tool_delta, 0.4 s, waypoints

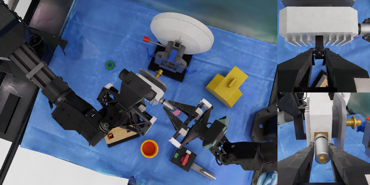R 90 704 106, -77 1 64, 64 -1 77, 17. L 1 677 121, 40 79 47, 79 -3 -61, 12. Camera 911, 0 98 20, 100 0 0

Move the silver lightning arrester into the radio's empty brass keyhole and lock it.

R501501504500500515483 L500499500501500500488
